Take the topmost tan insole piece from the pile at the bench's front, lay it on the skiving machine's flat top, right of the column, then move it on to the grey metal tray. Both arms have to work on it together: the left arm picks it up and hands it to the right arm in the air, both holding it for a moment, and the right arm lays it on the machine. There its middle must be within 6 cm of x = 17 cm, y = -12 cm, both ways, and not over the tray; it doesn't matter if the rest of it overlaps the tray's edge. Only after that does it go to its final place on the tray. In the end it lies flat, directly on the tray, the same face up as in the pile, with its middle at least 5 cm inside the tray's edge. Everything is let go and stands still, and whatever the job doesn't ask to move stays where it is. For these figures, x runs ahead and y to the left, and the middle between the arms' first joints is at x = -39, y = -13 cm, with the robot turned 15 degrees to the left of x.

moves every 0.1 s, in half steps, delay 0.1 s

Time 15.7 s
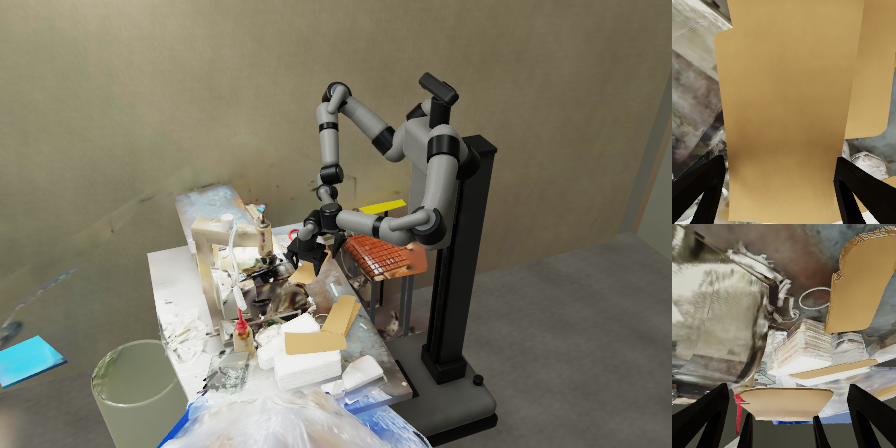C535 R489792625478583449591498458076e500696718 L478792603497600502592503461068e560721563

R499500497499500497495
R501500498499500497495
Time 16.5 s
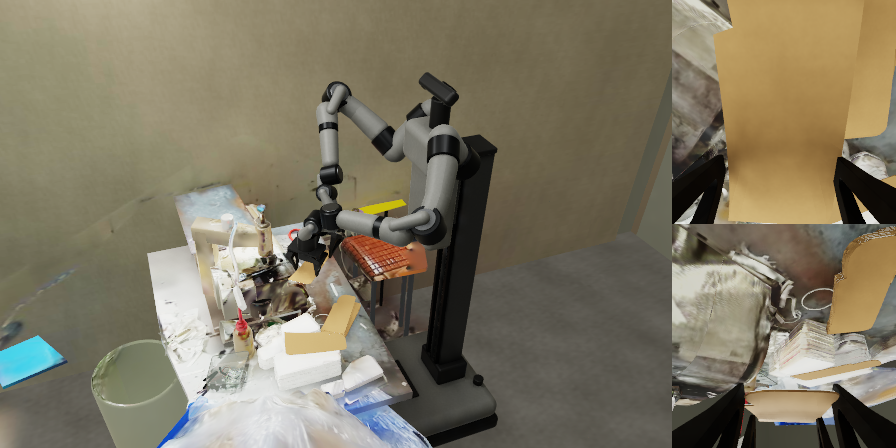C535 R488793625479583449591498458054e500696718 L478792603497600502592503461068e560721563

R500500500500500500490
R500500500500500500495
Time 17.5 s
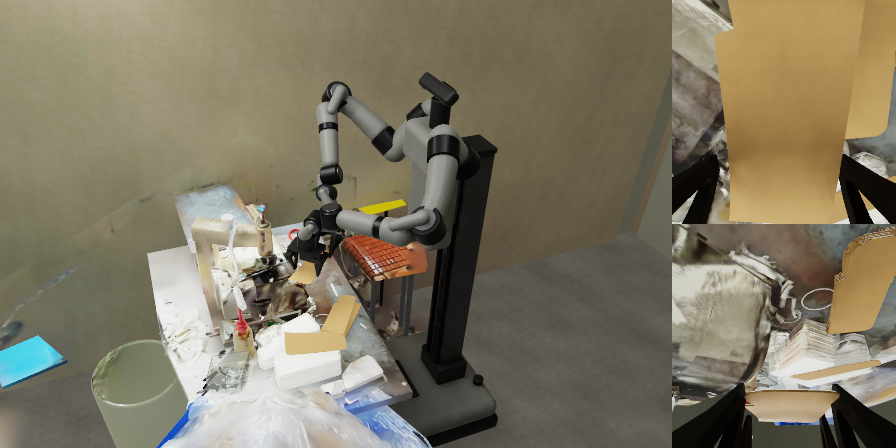C535 R488793625479583449591498458054e500696718 L478792603497600502592503461088e560721563

hold
hold
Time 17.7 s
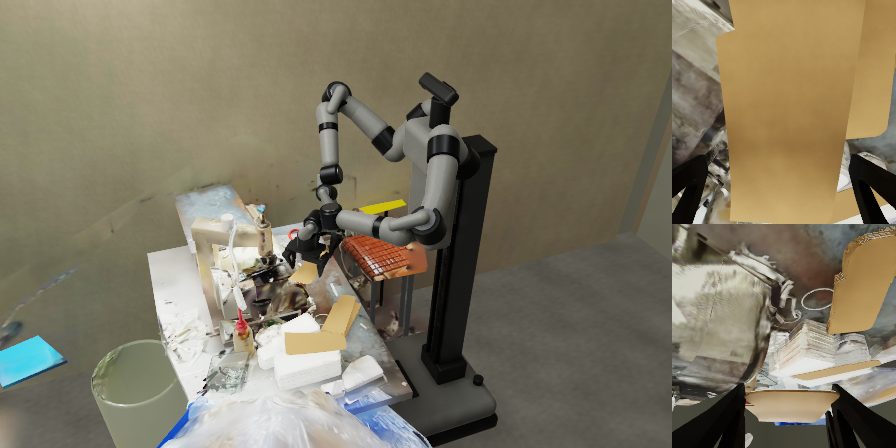C535 R488793625479583449591498458054e500696718 L478792603497600502592503461090e560721563

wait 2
L501488496
L501476496
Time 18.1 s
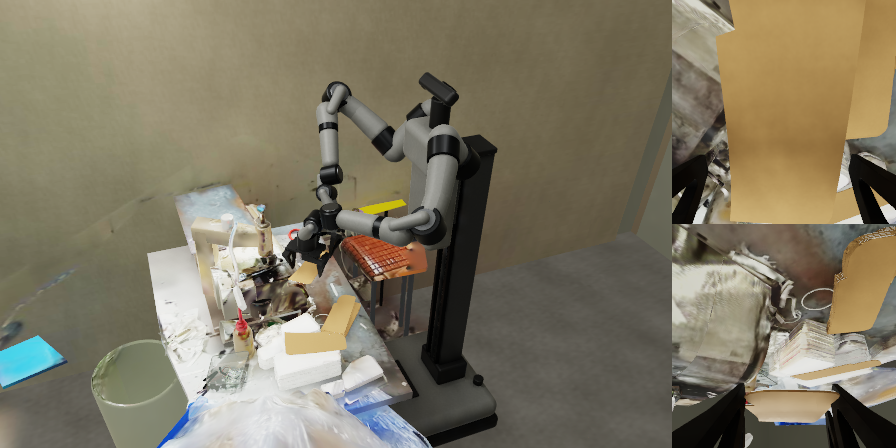C535 R488793625479583449591498458054e500696718 L478792604497600502592503461090e560720563

L501470492
R497500508500502500500 L511474487498504499500
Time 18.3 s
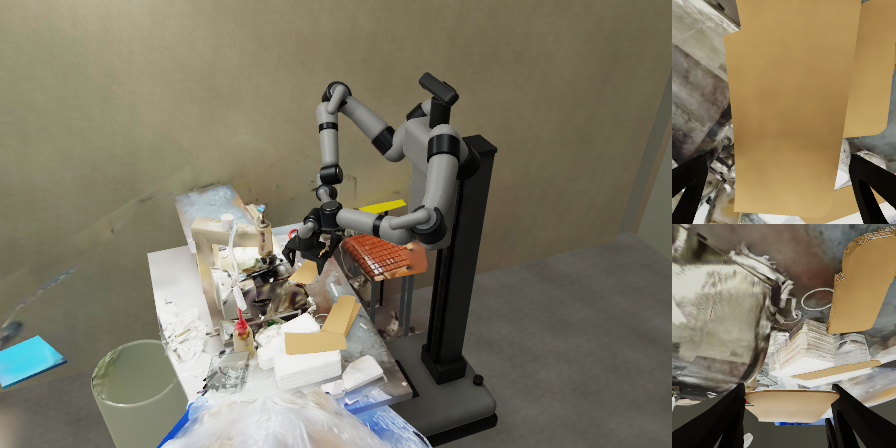C535 R488793625479583449591498458054e500696718 L477789603496600503592505461090e561719563

R496500518500504500500 L523482483497506497500
R494500521500506500500 L528484481498506495500e517466489
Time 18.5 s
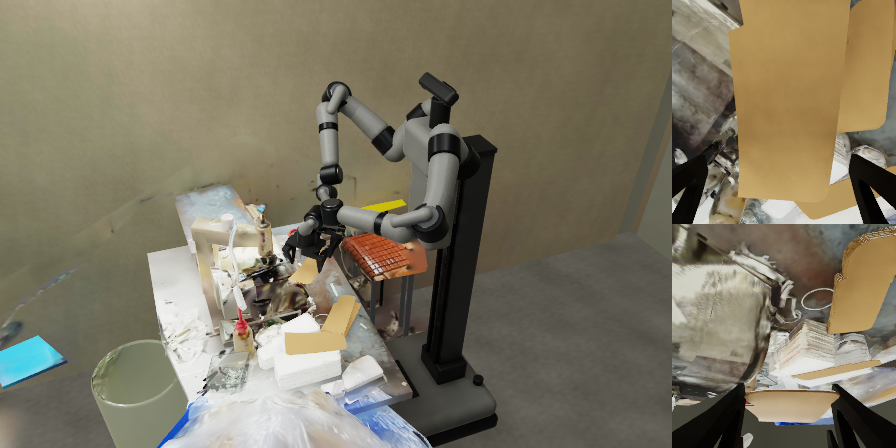C535 R489793626479584449590497457054e500696719 L479787602496600503591505459090e562716562

R494498523 L528484483497506497500e516464491
R492498523501504503500 L523484483496506499500
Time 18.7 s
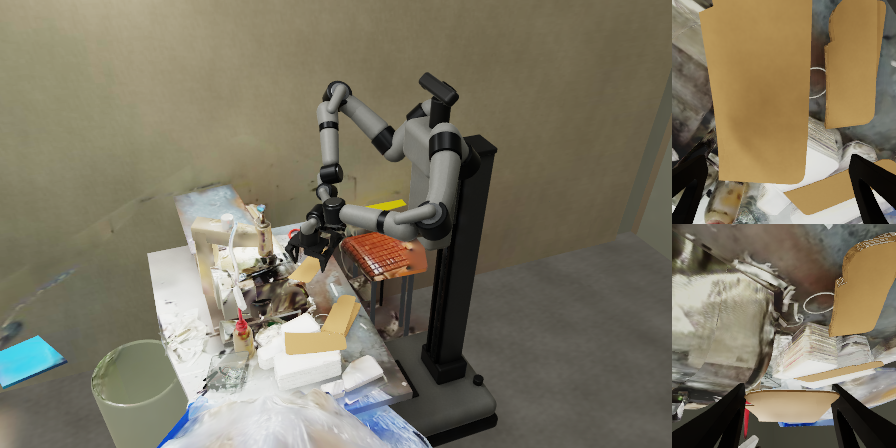C535 R488793628478584450589496455054e501696720 L482785600497600502590503457090e564714561

R492498516 L517488489
R492498521500504504500 L519494490499504497500
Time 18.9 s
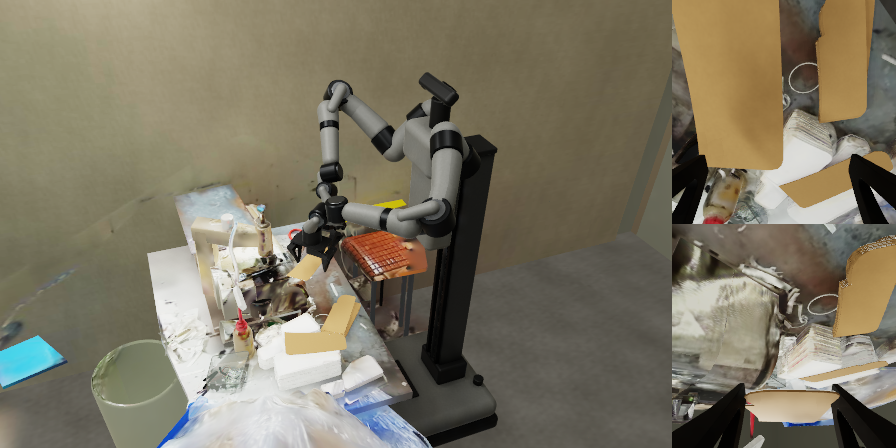C535 R488793630478584450589496454054e501696722 L483783599497600501590503456090e565711560

R490498528500506504500 L526498488501506498500
R491500531499508502500 L529498485499506497500
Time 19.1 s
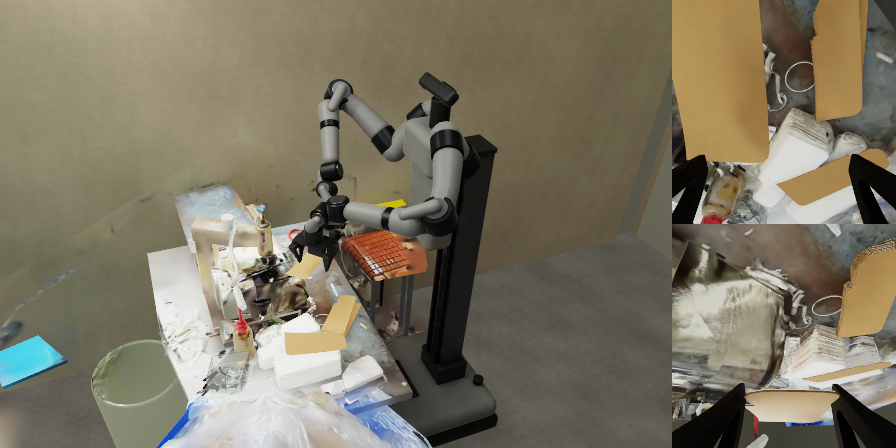C535 R487793632476584451588497452054e502696724 L485783599497600502589503454090e567710559

R487498529499506502500e509490521 L529498485499506497500
R489498530501506503500e510490519 L528496489499506497500
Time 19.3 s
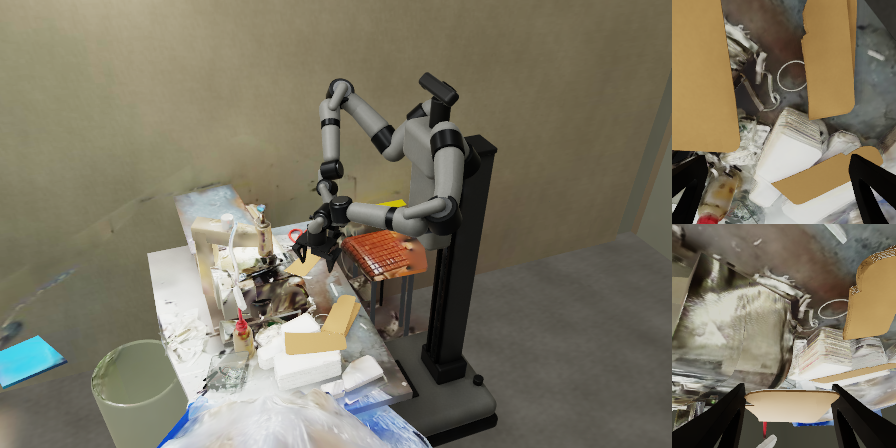C535 R486794636475584452586497449054e503696727 L488782597498600501588502453090e569709558

R490494526500506504500 L528498487498506499500
R490494526499506504500 L527498484498506499500
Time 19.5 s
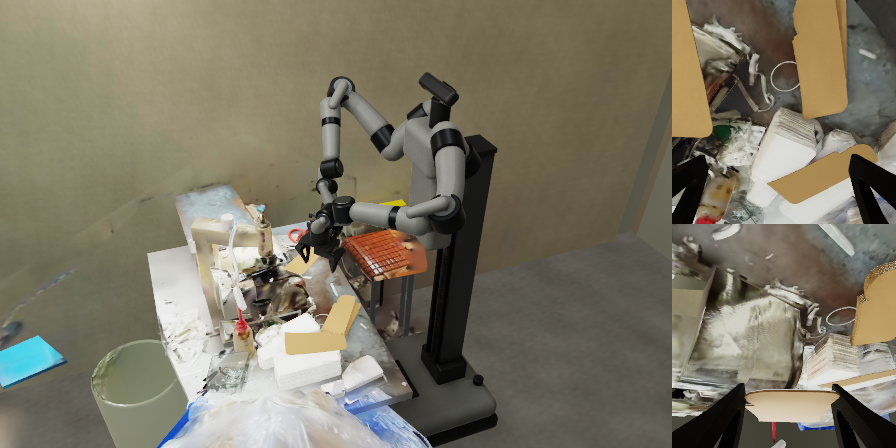C535 R486793638473584453585498448054e504696729 L490782596498600501587502451090e571707558

R492500523 L519498488
R492498521501504503500 L516498491501504498500
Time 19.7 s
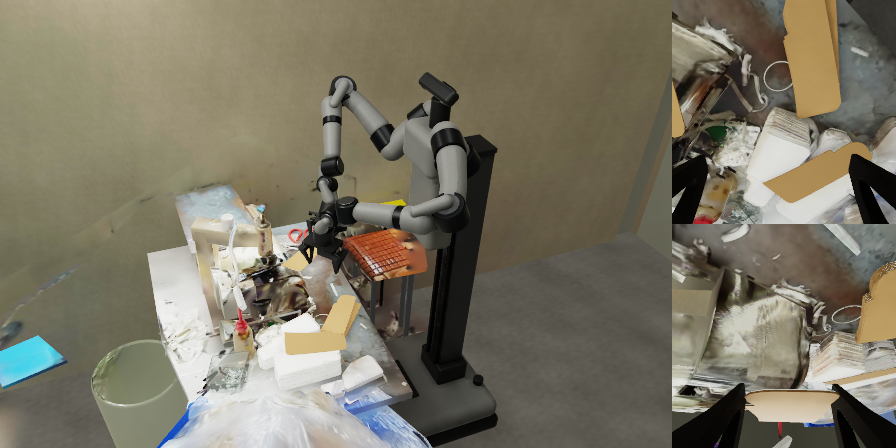C535 R485793641472584453584498446054e505696731 L492781594498600500586501450090e573706557

R491498524501504503500 L518498496501506498500
R489500530501506503500 L520498492
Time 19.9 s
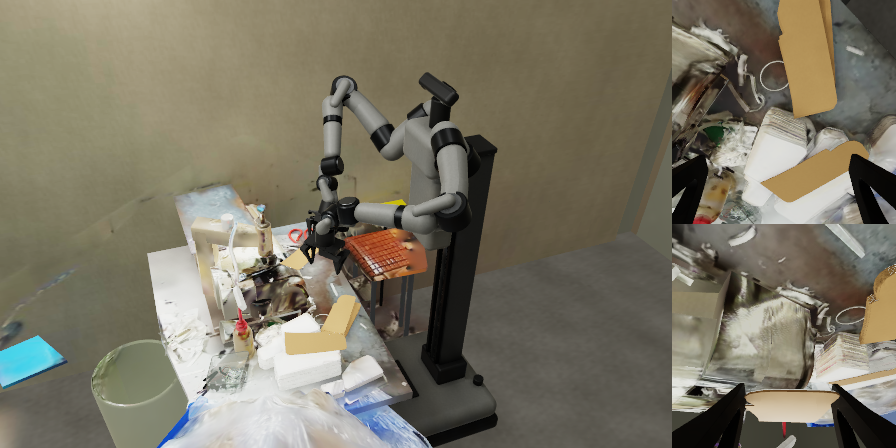C535 R484793643471584454583499445054e507698734 L493781594499600501585501448090e574705557

R489500530499508504500e534556557 L521498491498504499500
R492500527499508502500e538556552 L521498491498506499500
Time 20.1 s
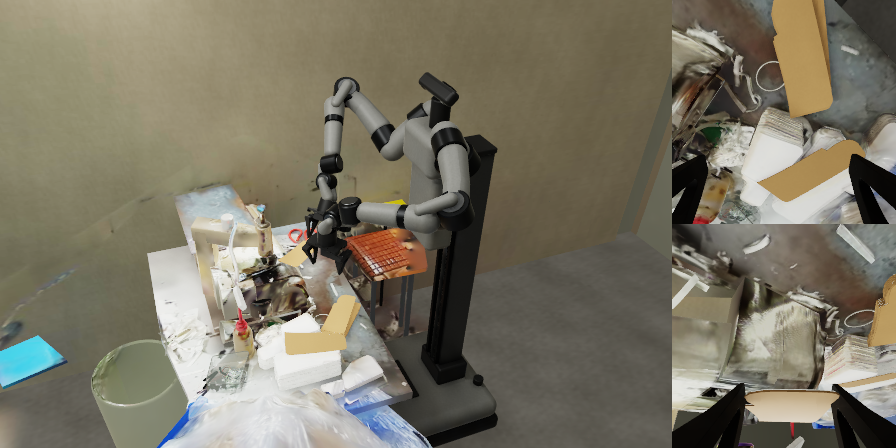C535 R483793646469584456582500443054e510702739 L495781593499600501585501447090e576704557

R492498529499508502500 L521498491501506498500
R489498530499508504500 L519498490501506498500
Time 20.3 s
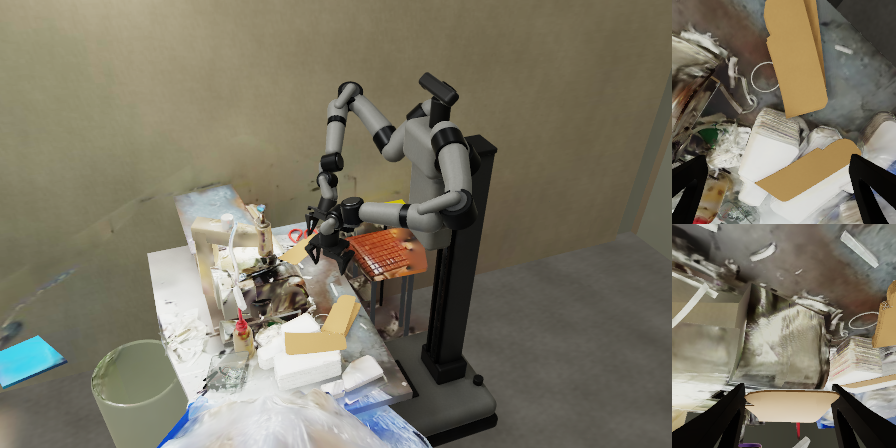C535 R483793649469584456581499441054e514707744 L497781593499600501584501445090e577703556

R488498527499508504500 L519498490
R487502525499510502500 L515498493498504499500
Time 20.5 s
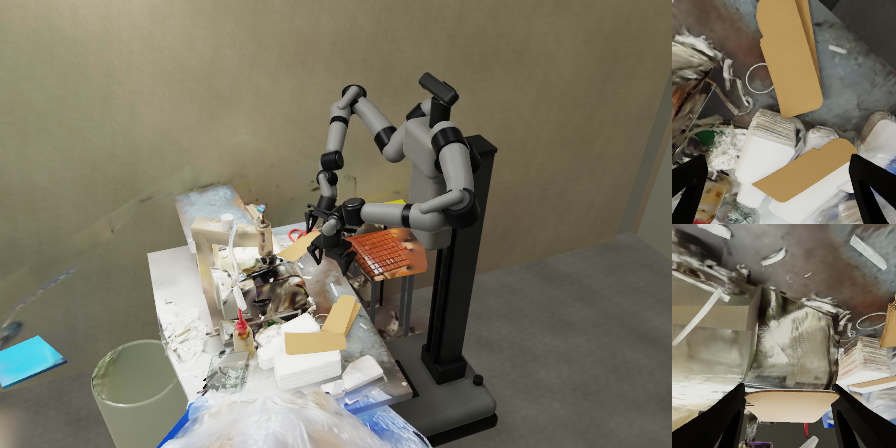C535 R482793652467584457579499439054e517711747 L498780591500600501583501444090e578702556

R483502524501510503500 L515498495
R478500524500512504500 L515500495
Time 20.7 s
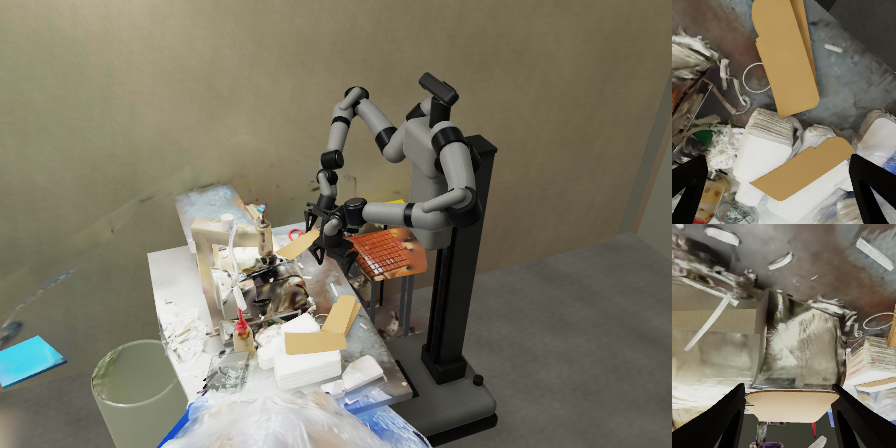C535 R480793654465584458577500436054e519713749 L500780591500600501582500443090e579701556

R477502528501512503500 L513500494500504500500
R479504528501512503500 L513500494
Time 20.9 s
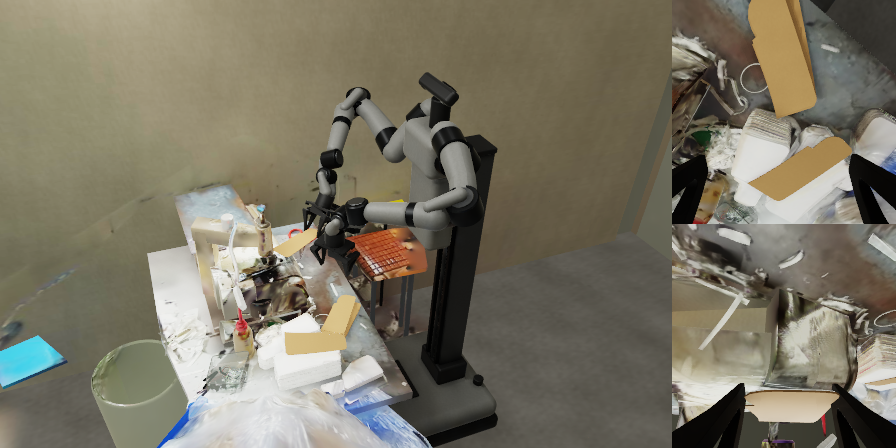C535 R479793656463583459574500433054e520714750 L500780591500600501582501442090e580701556

R479504528503512503500 L513500494
R481502523503510503500 L510500495498502499500
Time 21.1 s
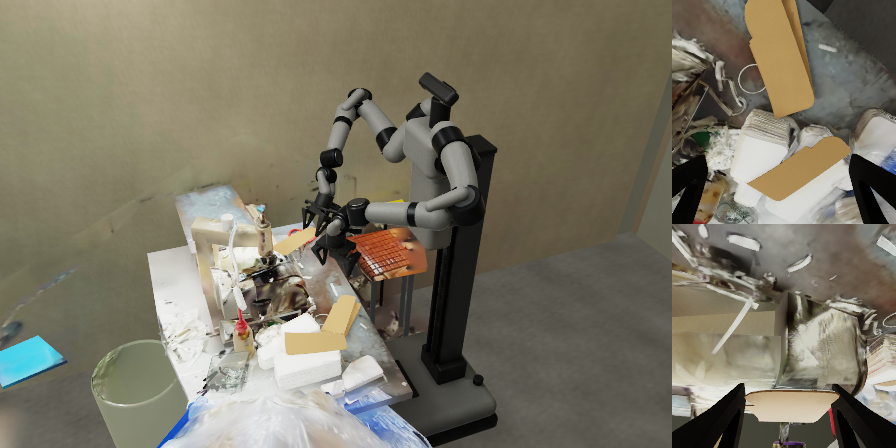C535 R477793658461583461572501431054e522715751 L501780590499600501582501442090e581700556

R476504513501512503500 L507500498
R468504505499518502500 L506500502
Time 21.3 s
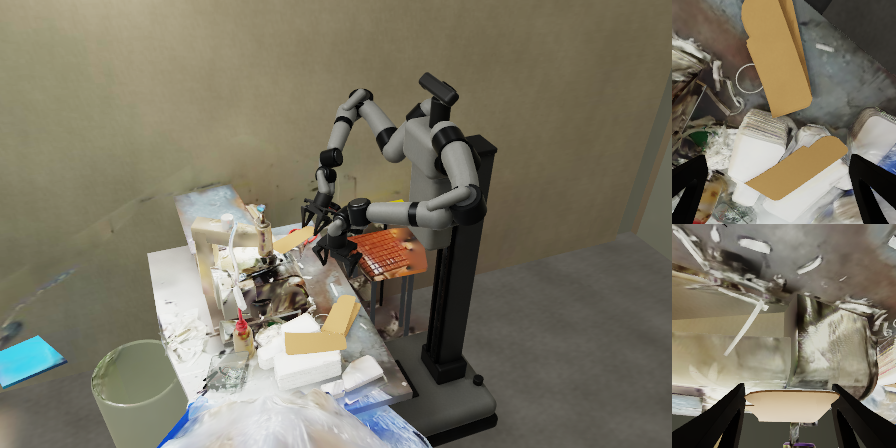C535 R475793660459583463570503428054e522715752 L502779590500600500581501442090e582700556

R465508502500520500500e470466478 L504502500
R471510498503518499500e463460474 L504502500
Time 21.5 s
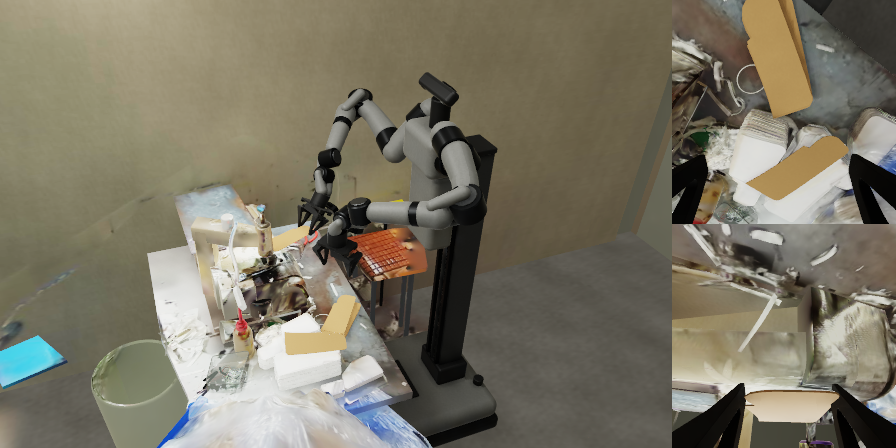C535 R473795660457583465564501423054e520713750 L502779590500600501581501442090e582700556

R475500497503512503500 L504502500
R471494492500510504500 L504502500
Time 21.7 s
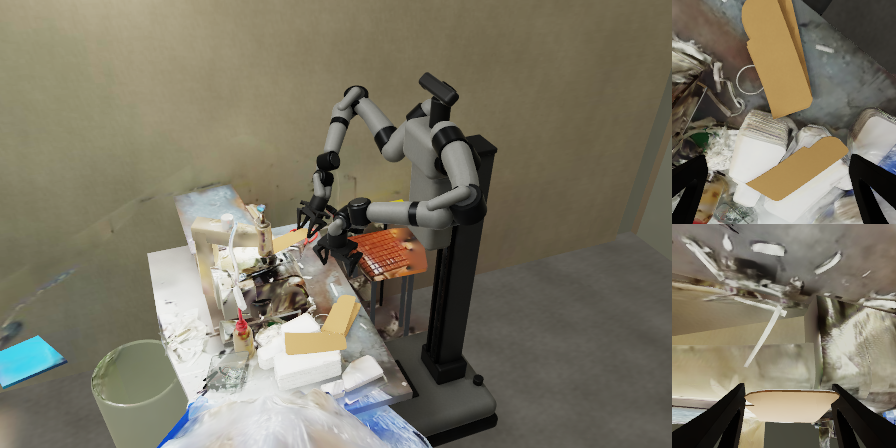C535 R470795659455584468560502420054e517711748 L502779590500600501581500442090e582700556

R475502493500512500500
R474502490501512503500e469470467
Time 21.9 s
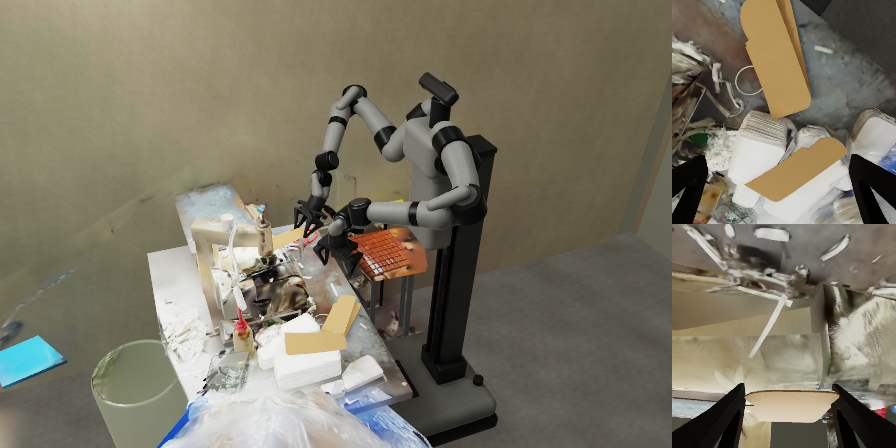C535 R468795659454583470557502418054e515709746 L502780590500600501581500442090e582700556

R480506491502510501500e471468468
R483506494504508501500
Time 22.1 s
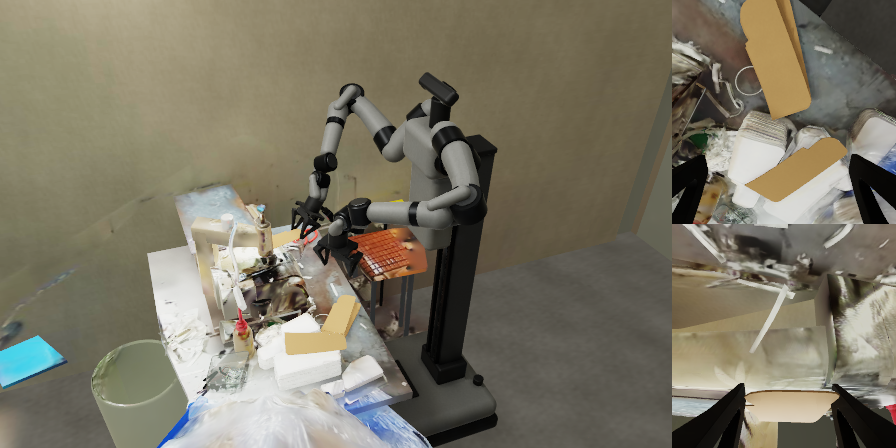C535 R467796658453584472554501416054e512707743 L502780590500600501581500442090e582700556

R479502494501510503500
R481500493499508502500
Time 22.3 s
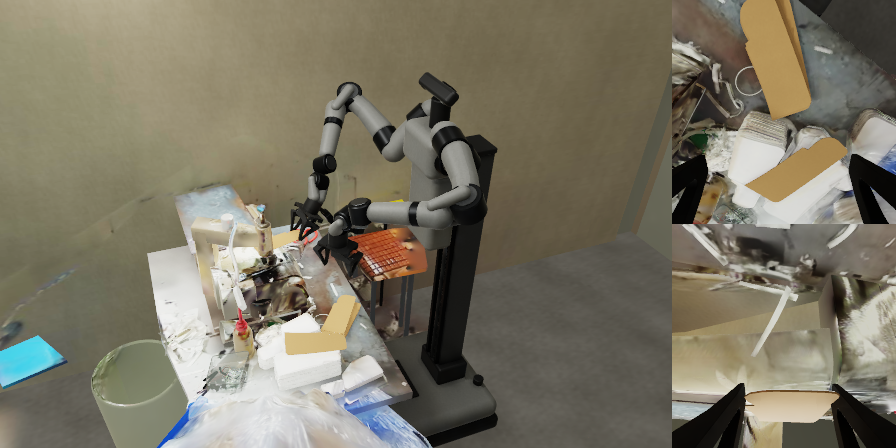C535 R464796657451583473551502414054e511706741 L502780590500600501581500441090e582700556

R489508496500506500500e483480477
R489508496502506501500e480476473
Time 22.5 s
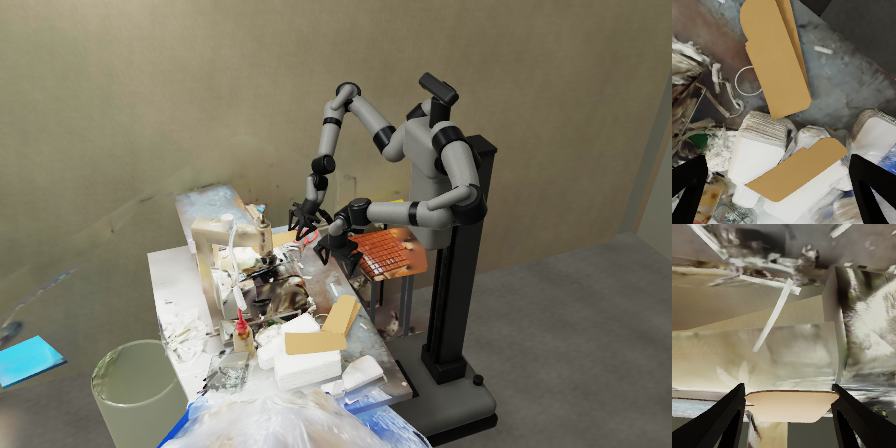C535 R463797656451583474549502413054e509704739 L502780590500600500581500441090e582700556

R490508498
R491506497500504500500
